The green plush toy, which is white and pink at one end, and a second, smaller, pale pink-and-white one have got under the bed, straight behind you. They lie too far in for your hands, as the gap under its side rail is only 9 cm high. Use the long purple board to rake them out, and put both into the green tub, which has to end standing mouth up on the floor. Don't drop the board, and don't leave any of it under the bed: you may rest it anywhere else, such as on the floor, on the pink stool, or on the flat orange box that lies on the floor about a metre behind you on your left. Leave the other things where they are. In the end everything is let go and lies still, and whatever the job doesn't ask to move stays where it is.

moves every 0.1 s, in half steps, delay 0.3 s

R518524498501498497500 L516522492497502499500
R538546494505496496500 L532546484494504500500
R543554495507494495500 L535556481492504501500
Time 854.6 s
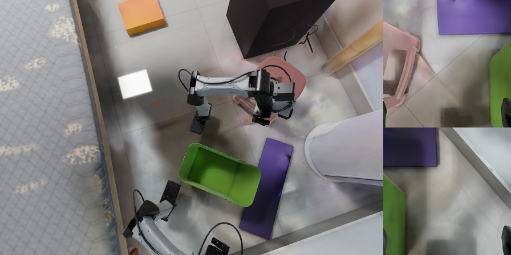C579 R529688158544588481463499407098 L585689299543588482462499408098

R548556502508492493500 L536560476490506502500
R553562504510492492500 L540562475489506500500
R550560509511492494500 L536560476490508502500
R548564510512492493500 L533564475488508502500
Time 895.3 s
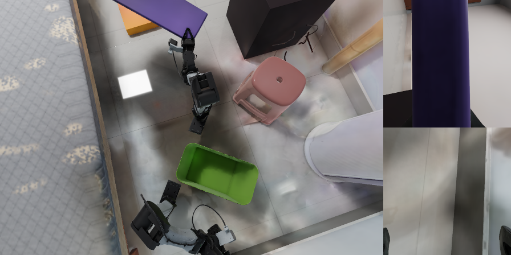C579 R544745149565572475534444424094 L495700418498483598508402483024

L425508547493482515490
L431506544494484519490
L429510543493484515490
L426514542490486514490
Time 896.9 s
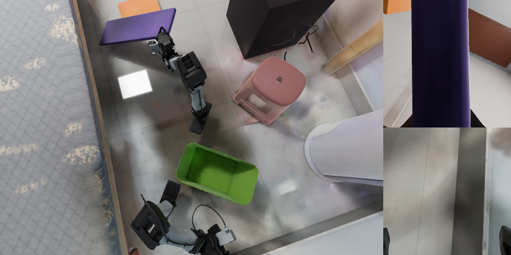C579 R544745149565572475534444424094 L460721436479517596456410506024

L462496518494496536490
L462494518494496536490
L461498516494496536490
L461504516493496534490
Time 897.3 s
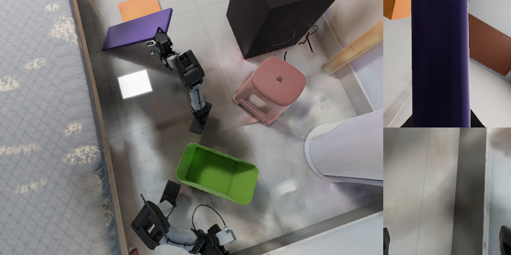C579 R544745149565572475534444424094 L456723437477520595451413506024

L463508516493496532490
L467510514490496531490
L473510512490496531490
L476512509491498533490
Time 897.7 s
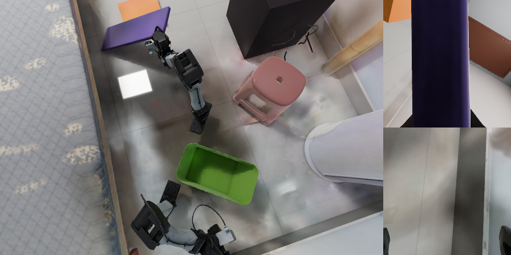C579 R544745149565572475534444424094 L453723439476520595450414505024

L477512508493498532490
L477514508493498532490
L477514508491498533490
L481512505492498531490
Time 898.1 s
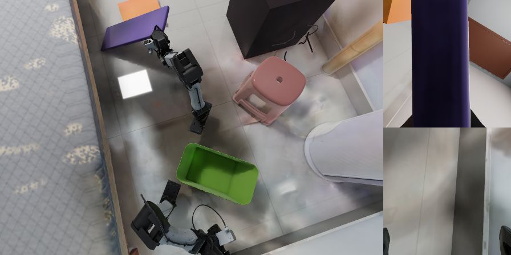C579 R544745149565572475534444424094 L452722439476520595450414506024

L485502501493498528490
L487496500495498527490
L490490502496500525490
L494488500496502525490
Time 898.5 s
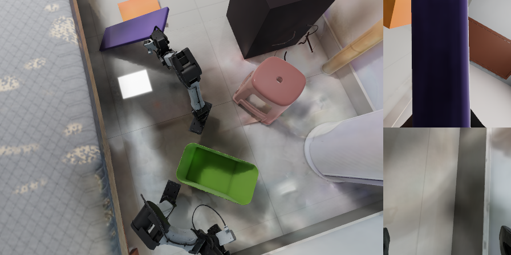C579 R544745149565572475534444424094 L451725440476521595452413507024

L499484503498504522490
L501484504498504518490
L504484505500504513490
L505488502501504508490
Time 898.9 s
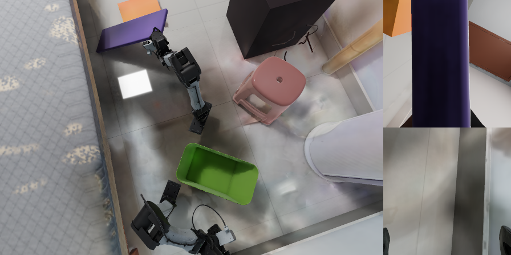C579 R544745149565572475534444424094 L449726440473522594455411508024

L505492502
L504496500
L504496500
L504496500
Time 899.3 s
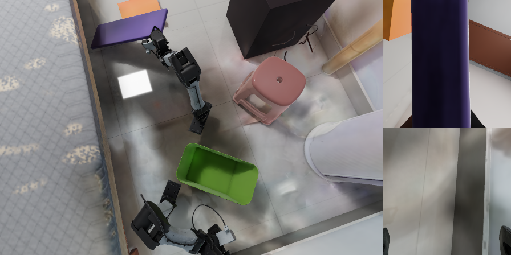C579 R544745149565572475534444424094 L449725440472521594461408509024

L504496500
L485518499502504499490
L464538496
L449560493503506501490
L440582488497506499490
L441594485495506498490
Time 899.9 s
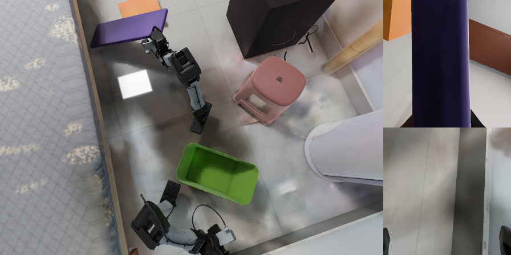C579 R544745149565572475534444424094 L448725440473519594462408508024

L446594486495506498490
L450586486498506501490
L455576489501506502490
L455572487502506506490
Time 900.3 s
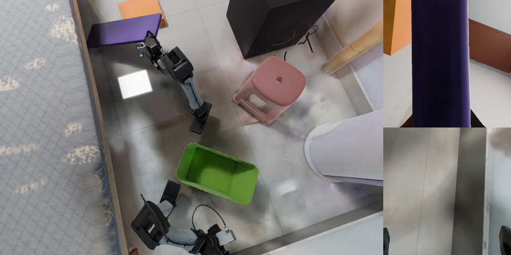C579 R544745149565572475534444424094 L437734438473517595464407506024

L454574485502506506490
L454582480500504504490
L455588476498502505490
L457592475498498505490
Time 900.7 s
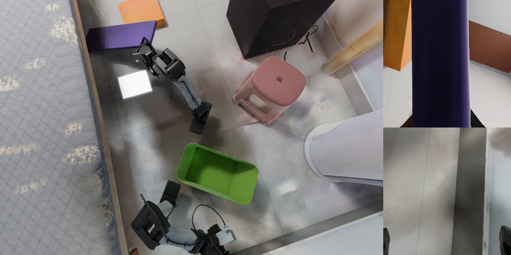C579 R544745149565572475534444424094 L426745436473513595467406504024

L459596475499496503490
L458596473499494503490
L455596472498492501490
L452596467498488501490
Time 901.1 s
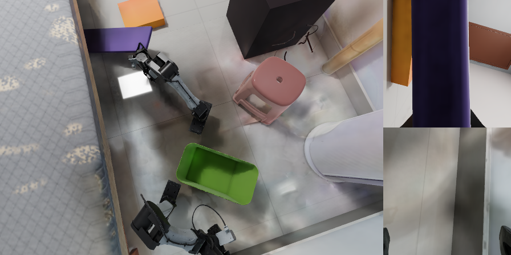C579 R544745149565572475534444424094 L419754434471510595473404502024

L448596464497486499490
L442590459496484495490
L437584457497482492490
L431574451498480490490
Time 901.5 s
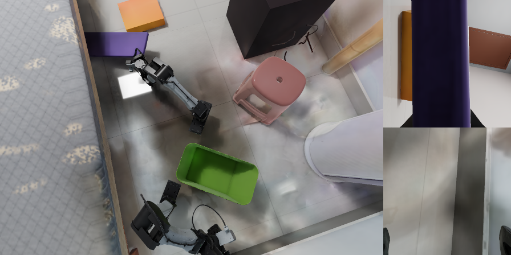C579 R544745149565572475534444424094 L410764431467505594480402499024

L426570444498478488490
L424564438499478485490
L423560437498476484490
L425560436499476481490
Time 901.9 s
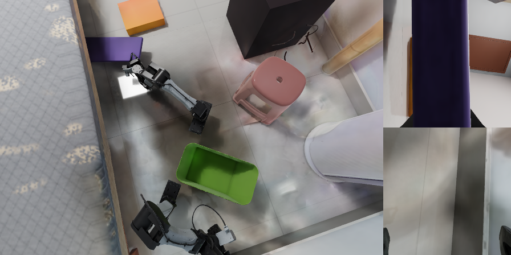C579 R544745149565572475534444424094 L400770427461503592485401497024

L427560435499476481490
L431562434499476479490
L433562433501476478490
L432562431501474478490
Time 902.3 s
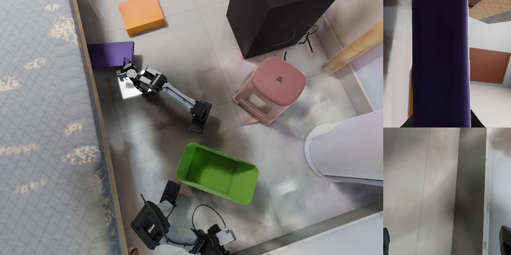C579 R544745149565572475534444424094 L387772420452501588487401494024

L430564430502472478490
L427566429502468478490
L427566429502466478490
L425566430502462478490
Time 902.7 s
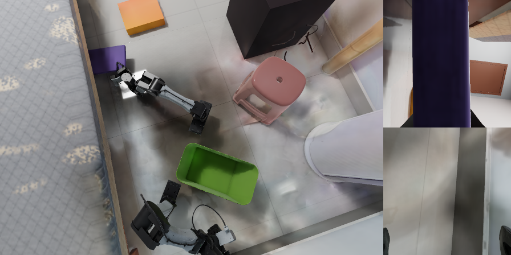C579 R544745149565572475534444424094 L375772412444501583488401493024

L423566430502460478490
L425566430503456480490
L424566428503452480490
L431568423501450480490
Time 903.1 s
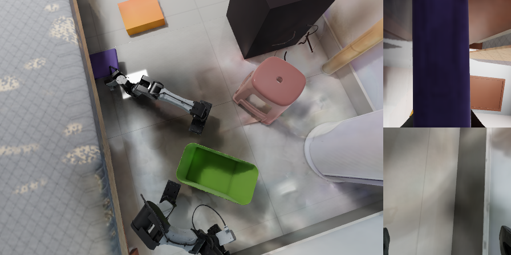C579 R544745149565572475534444424094 L363773405434500575490401491024

L437566421502448482490
L447568413504446482490
L455566408505446483490
L463566405505446483490
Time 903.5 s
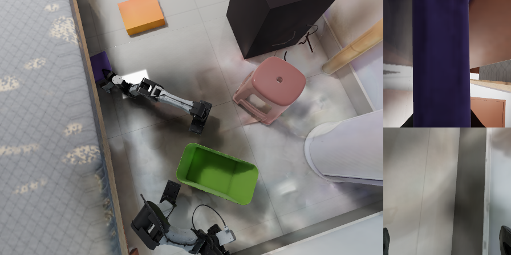C579 R544745149565572475534444424094 L351773400422500562491401490024

L467564405505446483490
L472562401505444483490
L475560398505444483490
L481560396505442485490
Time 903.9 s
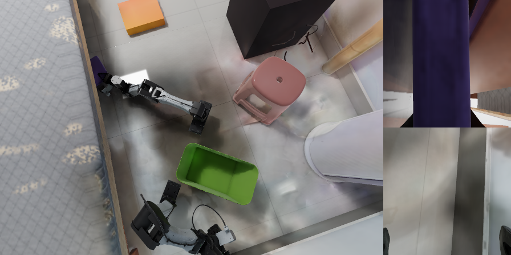C579 R544745149565572475534444424094 L344774392410500543494401489024

L486558392508440486490
L492556390508440486490
L495554389509440488490
L501554387509438488490
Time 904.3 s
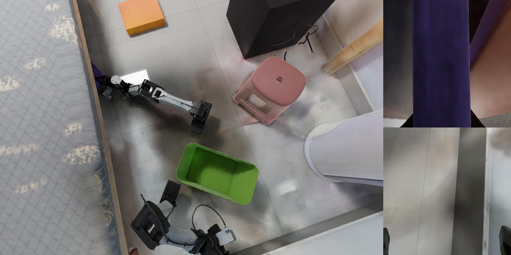C579 R544745149565572475534444424094 L341775385404501528495401489024

L505554387509438488490
L512554387509438488490
L519554389507440491490
L525556393507440491490
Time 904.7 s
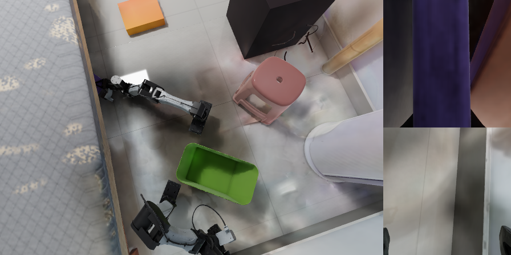C579 R544745149565572475534444424094 L340775375400502507498401489024

L530556395507442489490
L537556397507442489490
L542558399507442491490
L550560405507442489490
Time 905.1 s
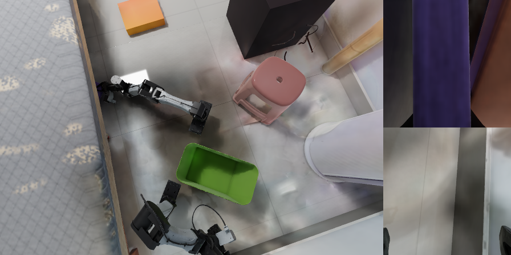C579 R544745149565572475534444424094 L340775365401501485501401488024

L558560408507440491490
L568560418505440492490
L578560427507440491490
L588560444507442489490
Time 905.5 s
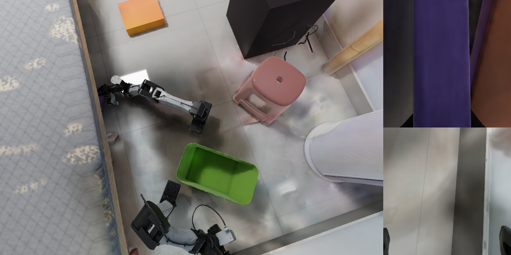C579 R544745149565572475534444424094 L342775356406501465504401488024

L599558462507444491490
L605552491508452493490
L609546511507458495490
L608544526508466497490
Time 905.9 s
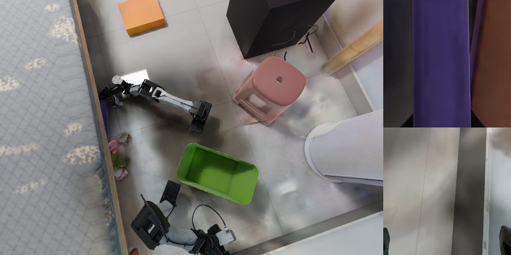C579 R544745149565572475534444424094 L350777349417501444505401491024

L606542533506472500490
L603540537506476500490
L599540536506478498490
L580540515506480498490
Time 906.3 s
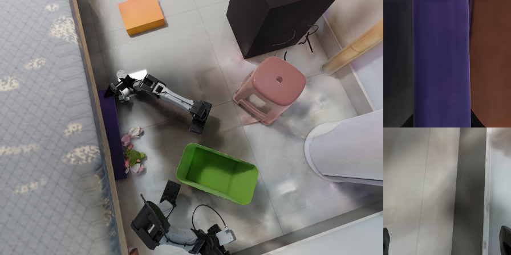C579 R544745149565572475534444424094 L359777355423502436505401491024

L573538514504482500490
L568536511502484499490
L568536511500486500490
L561532503501486502490
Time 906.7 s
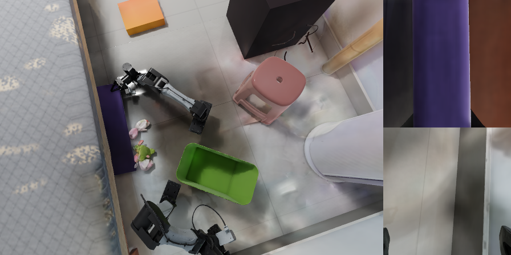C579 R544745149565572475534444424094 L369777365425503434504401491024

L556532503499488498490
L551536500499490496490
L549534499499490496490
L547532500498490494490
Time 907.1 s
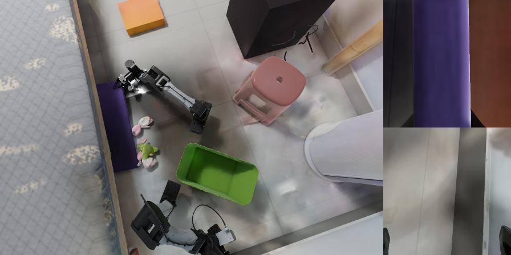C579 R544745149565572475534444424094 L372778369425503434504401491024

L548530502496492495490
L545526501497492499490
L545526501495492498490
L545532501493492494490
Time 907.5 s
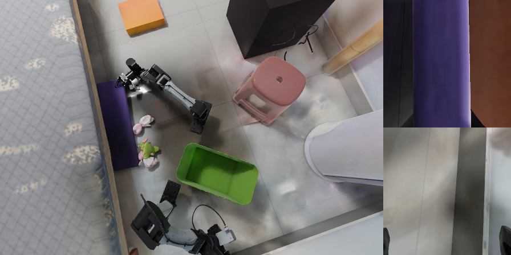C579 R544745149565572475534444424094 L374779372425504434502400491024

L541532496493492494490
L539532490495492493490
L535530485493490494490
L534528483496490495490
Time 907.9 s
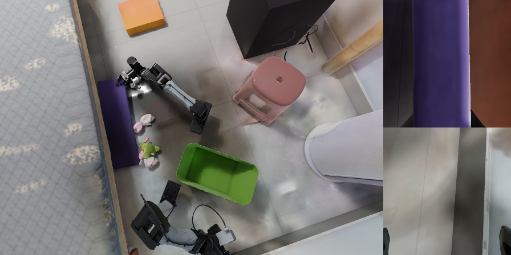C579 R544745149565572475534444424094 L376778374424504435503400491024

L534526481494490496490
L534526481495490498490
L532524482495490498490
L527522481495490498490
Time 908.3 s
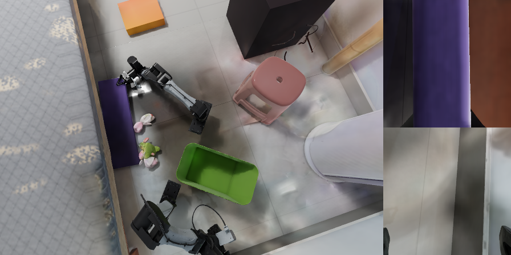C579 R544745149565572475534444424094 L376779375424505436501400491024

L520516480498490501490
L513508483501490502490
L506504487501494502490
L501500491503496503490
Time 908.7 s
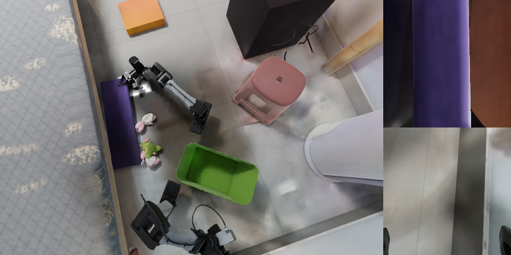C579 R544745149565572475534444424094 L379781375424505435499400494024

L499502496
hold
hold
hold
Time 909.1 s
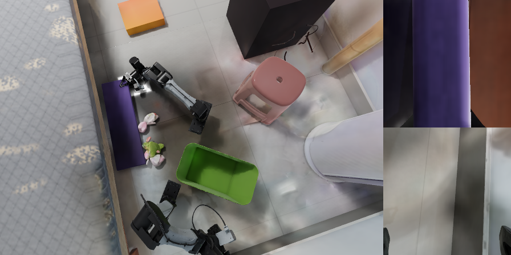C579 R544745149565572475534444424094 L380782373427504432499400494024

R501488527503496503500 L503474501490500497490
R501476555506494504500 L508448504482500492490
R506464557505496502500 L507448502472500482490
R513450559504496499500 L510442505464500473490
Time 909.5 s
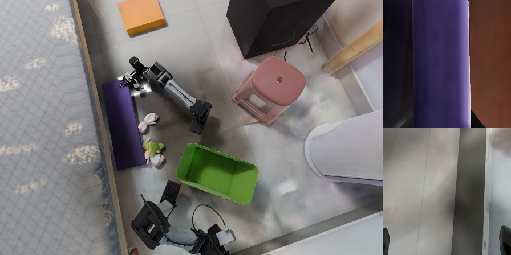C579 R544746149564573476534445424094 L381781373427504432500400494024

R514448561504498500500 L515434512457502465490
R516448554504498499500 L514440516453504458490
R516446554503500497500 L521438533455512459490
R509446560506500498500 L525436546460520466490
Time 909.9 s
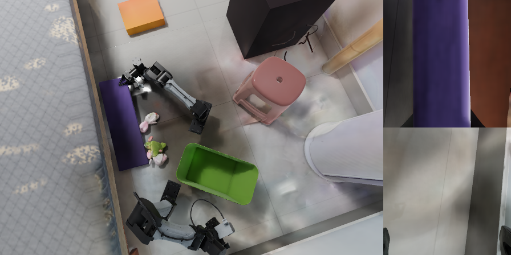C579 R542744160560578483541451423094 L383773372429500429510401491024

R509450554504500499500 L519442551466524472490
R509450554505500496500 L527450562468526478490
R505454560506500498500 L537456567471528479490
R502458559506498498500 L539466565469528479490
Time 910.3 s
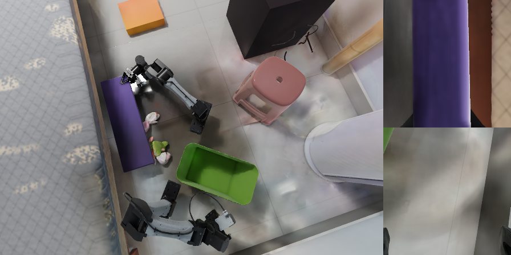C579 R542739172558581488546455424094 L389764372431500427504400496024

R501456559506500498500 L541464572469530479490
R497460561506500498500 L541462577473530484490
R497462561506500498500 L541464577476530487490
R495464562506500498500 L544468580477530489490
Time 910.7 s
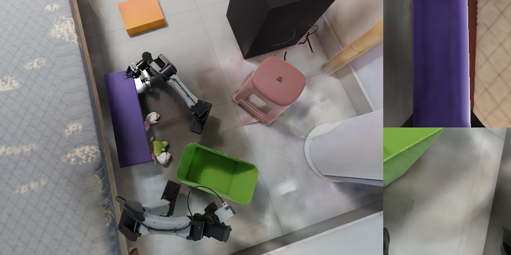C579 R540735182556583493551459424094 L397759379426500433503400496024

R491466563506500500500 L547472581477530489490
R490470561506500500500 L546476579475530490490
R489472562506500498500 L548478578472530489490
R487474564506500500500 L550480578472530489490
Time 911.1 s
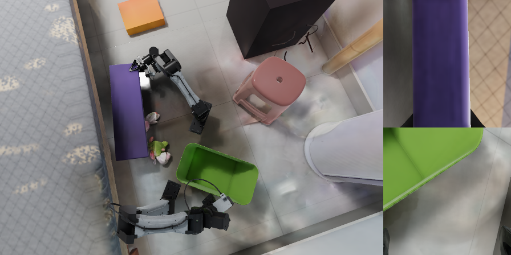C579 R537732195553585499557464426094 L407755391418500442504400494024

R485476563506500500500 L549482576471530490490
R484476561508502499500 L554484576473530491490
R480480563506502500500 L557488575471530491490
R480480561506502500500 L558492570471530491490
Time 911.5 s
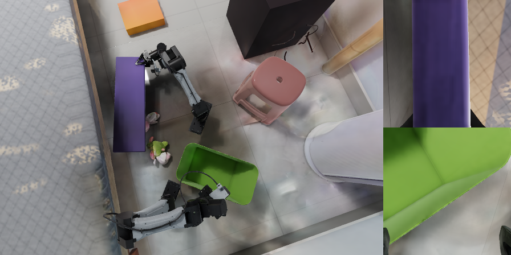C579 R533731205550587503561468428094 L415754400413500451504400493024

R477482560506502500500 L562496569469530492490
R475484560506502500500 L563496568470530494490
R475486558507502502500 L561496567470530494490
R473486559507502502500 L565500566466530493490
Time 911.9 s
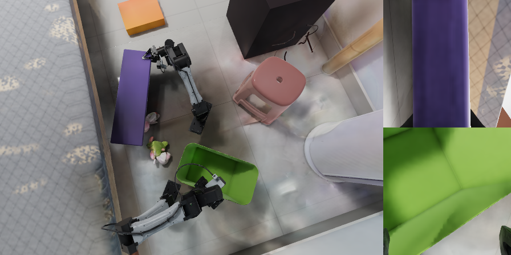C579 R528731216546588507565472430094 L426753409408500460503400493024

R469490560505502502500 L568504562464532494490
R468494559505502502500 L567502561466530495490
R468494557506502504500 L570502562467532497490
R465494555504502505500 L572500563467532497490
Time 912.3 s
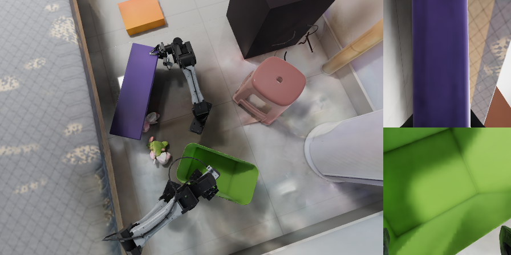C579 R522730226543589512569475432094 L437754417404500471502400492024

R465494555503502503500 L571502559465532498490
R461494555505502502500 L571502561466534500490
R458492554505502502500 L572502563468536501490
R460492553505504502500 L570502564468538501490
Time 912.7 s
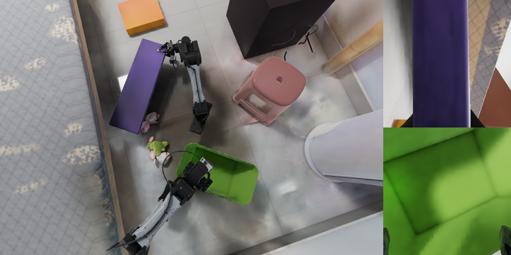C579 R514731235539591515573479435094 L449756424402500482501400495024

R458492554503504503500 L572504567467542502490
R454494553503504503500 L574502573472546504490
R455494551505502502500 L568504575475548503490
R450492550505502502500 L570512581472554504490
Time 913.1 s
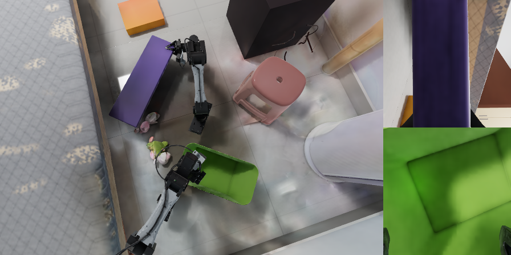C579 R505732243535592517576483438094 L461758430400500492500400500024

R446492550505502502500 L574516586470560505490
R451492546 L568512586472560504490
R448494545505504502500 L575518588469564503490
R443494547505504502500 L579522588469566503490
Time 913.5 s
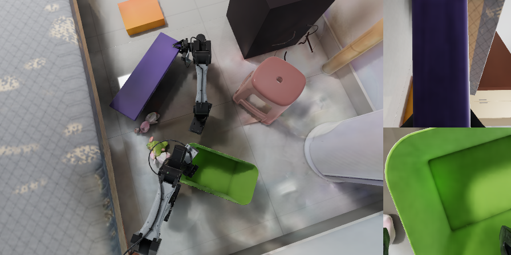C579 R496733251531593519579486440094 L471759435400500504500400500024

R448494543504502500500 L573518582474560503490
R443494542504502500500 L579516582473560501490
R439494544504502500500 L585522580467560504490
R445494542 L577520572469554503490
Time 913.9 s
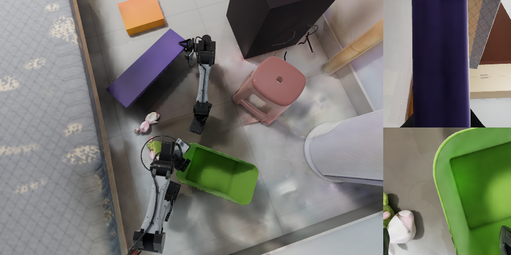C579 R486733257528594522581489442094 L481762442403501523500400503024

R442496538504504500500 L581518568471556502490
R436496541504504500500 L584518567469556503490
R441496537504502500500 L575514560472550504490
R438496535506502500500 L576514557471548502490
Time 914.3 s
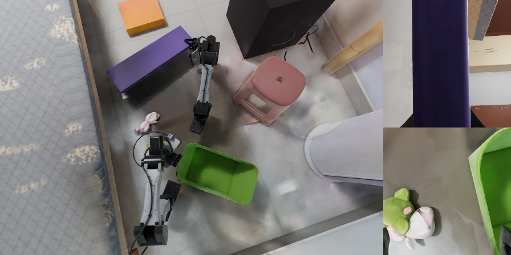C579 R475734263525594523583492445094 L491766449409505542499400509024

R432496536506502500500 L578514555471548502490
R438496534506502500500 L569508549475542503490
R438498534506504500500 L561508544480538499490
R439500531506504500500 L552510538483532500490
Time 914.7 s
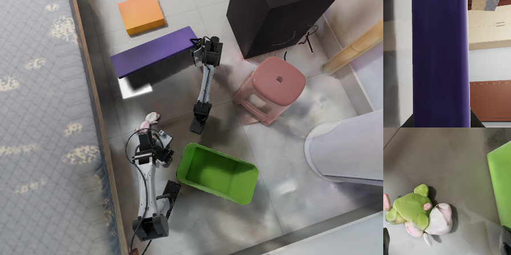C579 R464734268523594525584494446094 L500772454419512557498402518024

R437498532506502498500 L544508533487526499490
R460498525506504498500 L536498529488520502490
R466496523506504498500 L528498524491516503490
R470496522505504496500 L523496523491514505490
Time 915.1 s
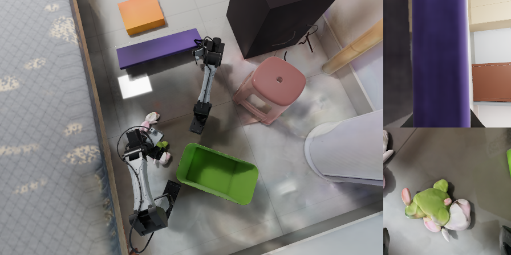C579 R452735271520594527585497448094 L508778457429522566494403525024

R465498521505502496500 L520498520492512507490
R471500519 L520500518490512508490
R476498517505502496500 L518502519490512508490
R479496518 L520504518490512508490
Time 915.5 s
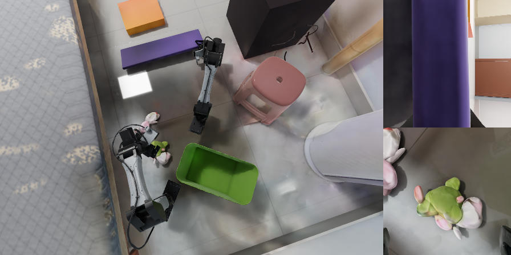C579 R447735273519594528585498447094 L509780458431525568490404526024

R480498516 L520506518491512505490
R480498516503500497500 L520510518491512505490
R480498516 L520514518491512503490
R484498514 L521512518492512503490
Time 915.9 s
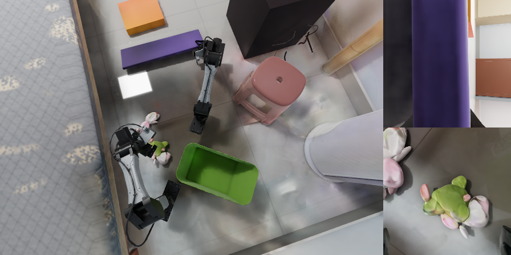C579 R443735274519594528585499447094 L509780458431525568490404526024

R488498513 L519512517492512503490
R491498512 L519512517492512503490
R493498511 L519512517492512503490
R493498511 L521512516492512503490
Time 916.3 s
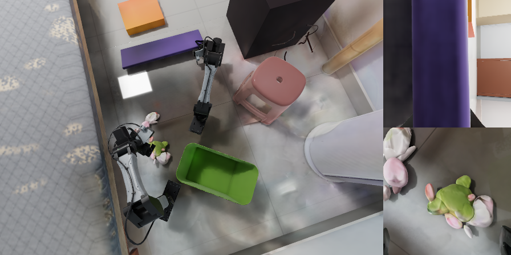C579 R441735275519594529585499447094 L509780458431526568491404527024

R493498511 L519512517494512502490
R496498508 L519510517494510502490
R500498504 L517512513492510503490
L515516507493510505490
